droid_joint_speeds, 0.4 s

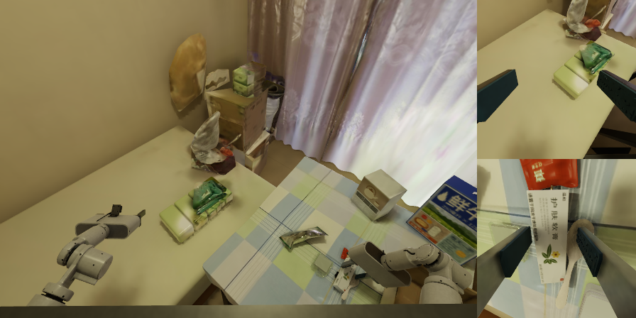R joints -94 86 125 -80 24 79 0, 363 -426 42, 19 23 -95, -61 -74 -30, 52. L joints -82 -89 105 -98 20 43 -21, 530 418 188, 76 1 -65, -2 -100 -4, 94. Torso joints 425. Base. Camera 57 -2 949, 71 0 -71, 0 -100 0

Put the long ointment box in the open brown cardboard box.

[0.01, 0.00, -0.01, 0.05, 0.00, -0.04, -0.01, 0.44, 0.00, 0.00, 0.00, 0.00, 0.00, 0.00, 0.00, 0.00, 0.000, 0.000, 0.000, 0.000]
